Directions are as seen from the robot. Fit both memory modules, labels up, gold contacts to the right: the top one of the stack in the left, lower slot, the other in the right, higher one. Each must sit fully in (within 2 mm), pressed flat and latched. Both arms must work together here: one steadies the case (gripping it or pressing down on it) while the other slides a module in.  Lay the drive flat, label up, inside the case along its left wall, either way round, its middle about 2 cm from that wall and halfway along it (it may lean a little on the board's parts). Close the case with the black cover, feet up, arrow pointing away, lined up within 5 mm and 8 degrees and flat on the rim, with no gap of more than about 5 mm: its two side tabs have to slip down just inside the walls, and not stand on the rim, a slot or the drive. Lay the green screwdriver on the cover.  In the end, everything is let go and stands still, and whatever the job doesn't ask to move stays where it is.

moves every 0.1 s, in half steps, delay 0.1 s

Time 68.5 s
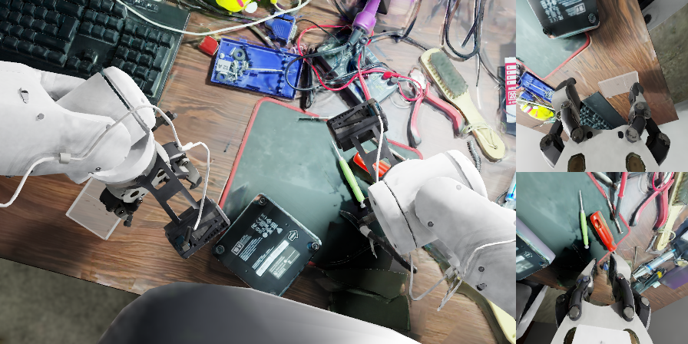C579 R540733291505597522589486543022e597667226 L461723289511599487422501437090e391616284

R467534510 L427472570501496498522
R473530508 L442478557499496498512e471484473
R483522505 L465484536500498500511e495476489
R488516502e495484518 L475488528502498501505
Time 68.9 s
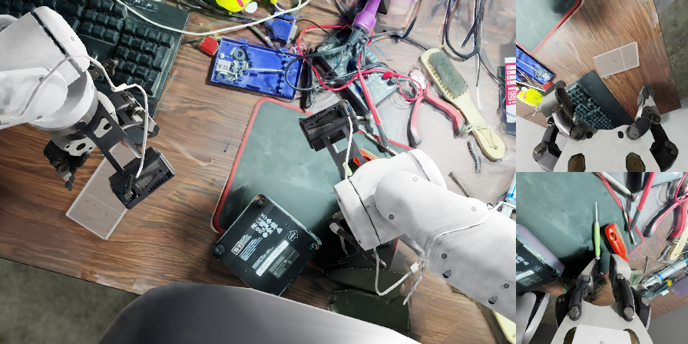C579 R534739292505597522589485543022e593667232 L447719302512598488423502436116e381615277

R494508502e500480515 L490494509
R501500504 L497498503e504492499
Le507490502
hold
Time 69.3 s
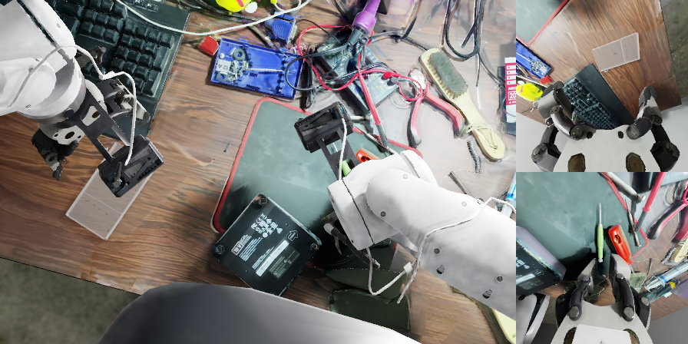C579 R533741292505597522589486543022e592665234 L445718304512599488423502436119e381612276

hold
hold
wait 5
R500512500
R500524500501500502500
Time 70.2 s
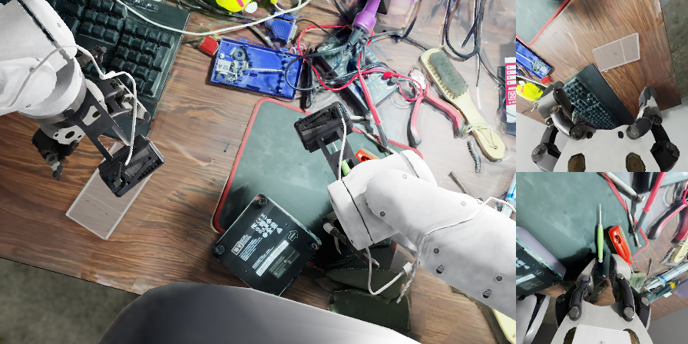C579 R532741293505597522589485543022e592665234 L445718304512599488423502436119e381612276

R501528496
R503524495e499494504
R503520497498502501500e500490508
R504510501
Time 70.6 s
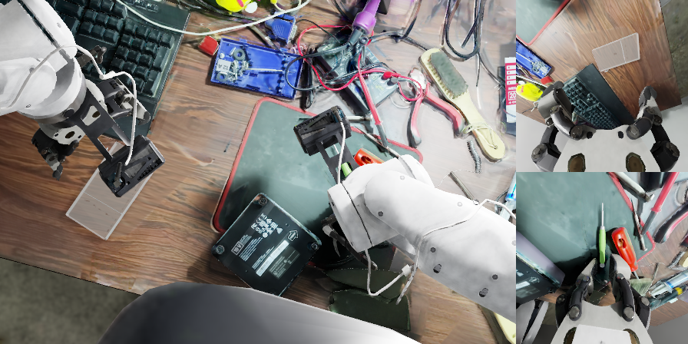C579 R532745292504597522589487543022e591666234 L445718304512599488423502436119e381612276

R500508500
R498512499
R499516498
R501514496
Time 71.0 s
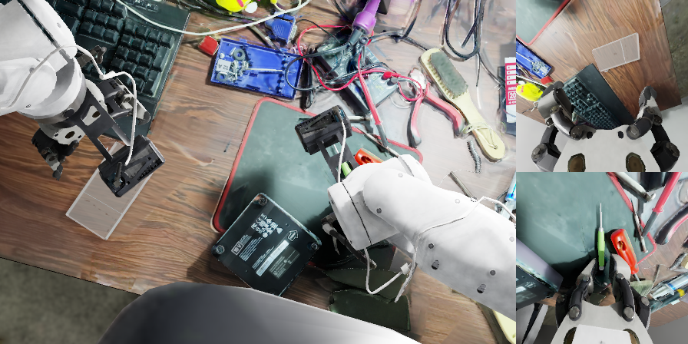C579 R532747293504597522590487542022e591665235 L445718304512599488423502436119e381612276

R499506498e500492506
Re500490506
hold
hold
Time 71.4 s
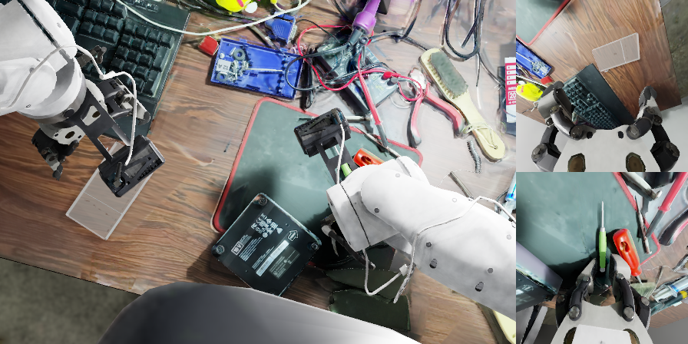C579 R532748292504598522590487542022e591665235 L445718304512599488423502436119e381612276

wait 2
R502502499
hold
R501502498499500498479
R501502498499500498479
R499502498500500500489
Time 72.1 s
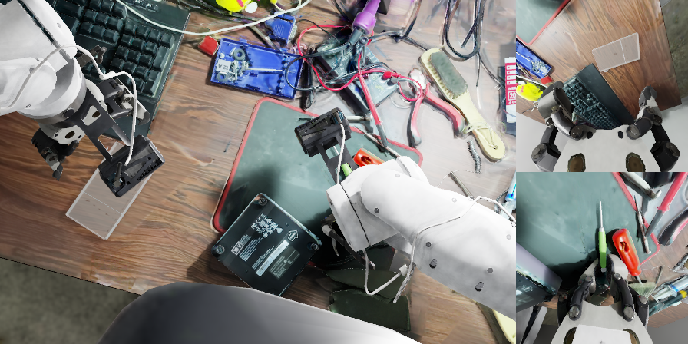C579 R532749292505598522590486542011e591665235 L445718304512599488423502436119e381612276

R500500500500500500491
R500500500500500500491
R500500500500500500491
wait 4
R500492500
R500482500
R493438496
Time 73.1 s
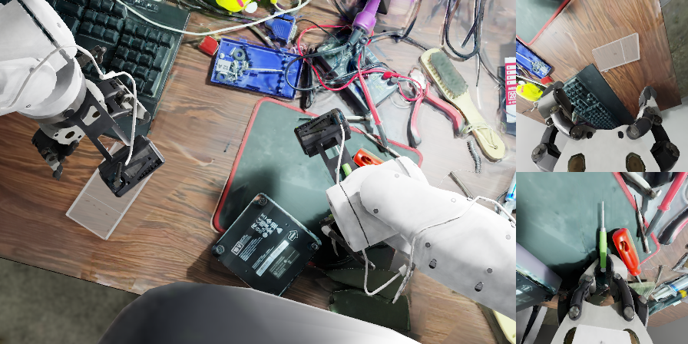C579 R533748292505598521590486542010e591664236 L445718304512599488423502436119e381612276

R486400494
R486424502
R495472506
hold
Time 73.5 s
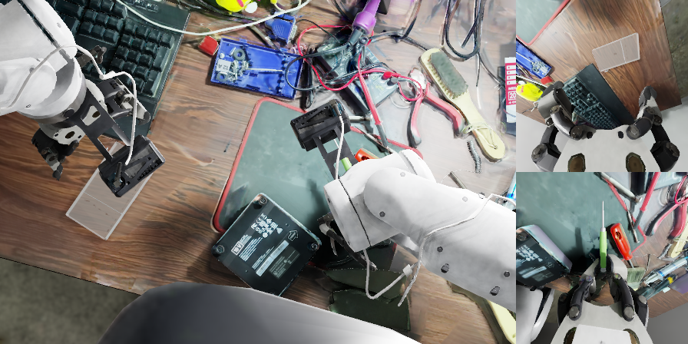C579 R531735292505597522590486542010e593659237 L445718304512599488423502436119e381612276

hold
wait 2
R471492473500490500491
R444484448500480500491
R420486430501472502491
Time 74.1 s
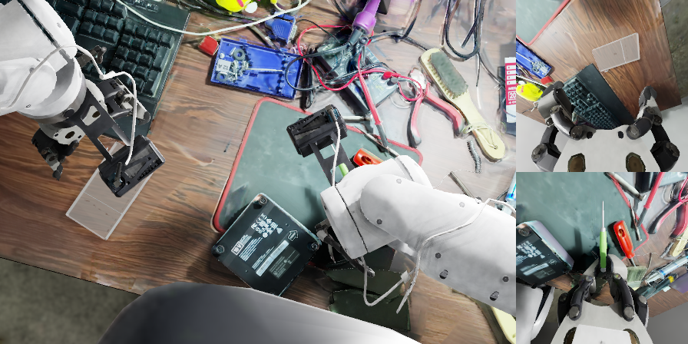C579 R528734288504598522588486545010e592659237 L445718304512599488423502436119e381612276

R414490424501470502491
R410504418500468500491e464492538
R409514419500468500491e453494544
R436520442502476499491
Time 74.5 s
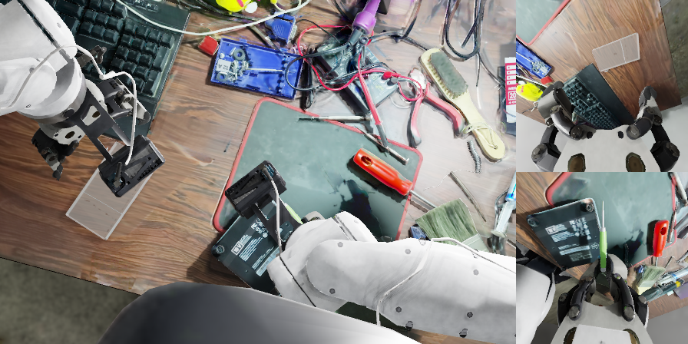C579 R511734273499598522577487562010e587659242 L445718304512599488423502436119e381612276

R460522464502484501491
R483522484500494500491
R491518492
R499512502e496492507
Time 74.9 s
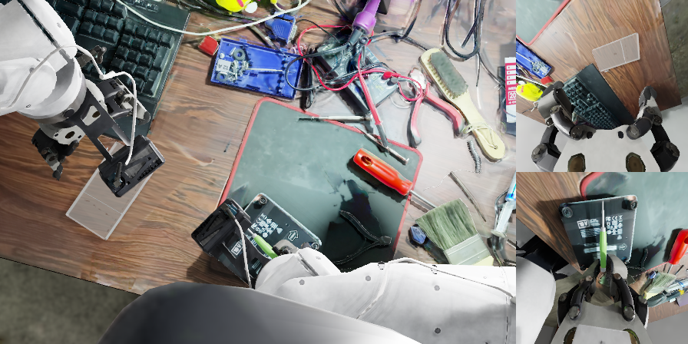C579 R504738266497597522571486569010e582660246 L445718304512599488423502436119e381612276

R499508502e496488507
R499502504
hold
hold
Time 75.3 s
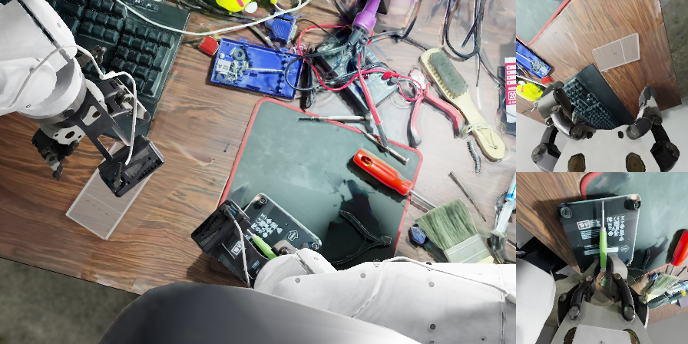C579 R504739266497598522571486569010e581659247 L445718304512599488423502436119e381612276

hold
hold
R501500502500500500518
R501500502500500500518
R501500502500500500514
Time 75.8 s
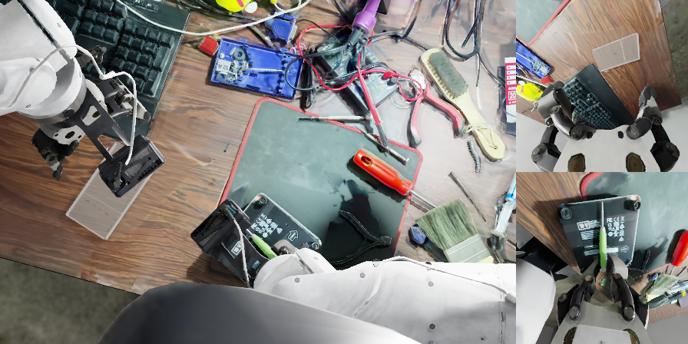C579 R504739266497597522571486569018e581659247 L445718304512599488423502436119e381612276

hold
hold
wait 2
R503480503500500500508
R506460505500500500508
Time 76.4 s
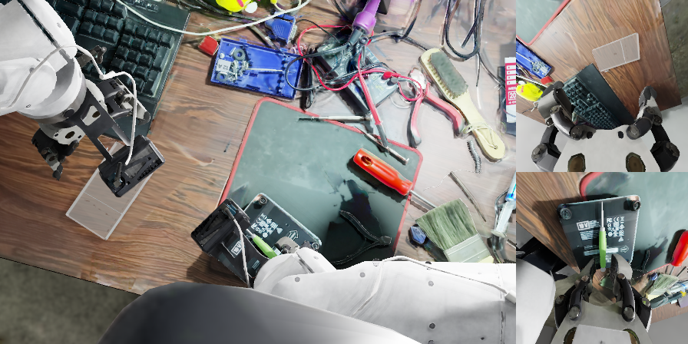C579 R504739266497598522571486569028e582659246 L445718304512599488423502436119e381612276

R538440516502498501530
R570434523502498501526
R604442527502502499539
R618452523500502500526e589438423
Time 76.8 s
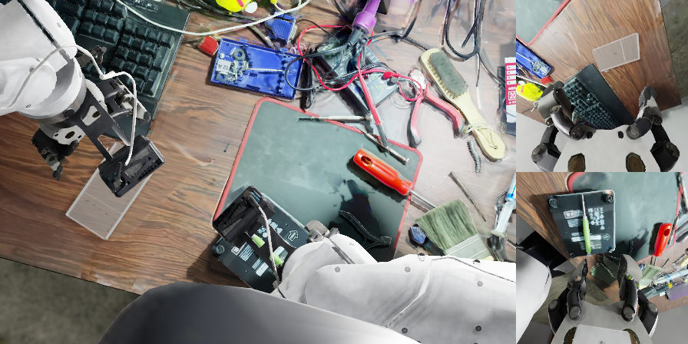C579 R513728269496597522570487570061e591651241 L445718304512599488423502436119e381612276

R623460521500504500536e583442408
R625460525502504499524
R606468518502502499528
R586472516502502499517
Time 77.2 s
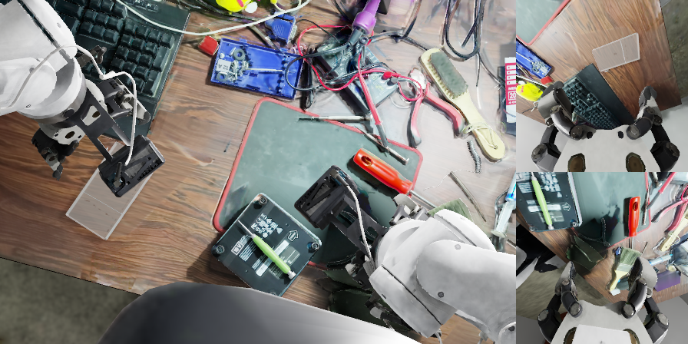C579 R537720273496598522570487570103e606642225 L445718304512599488423502436119e381612276

R555480508502502499513
R536488508502502499506
R515494502
R504498501
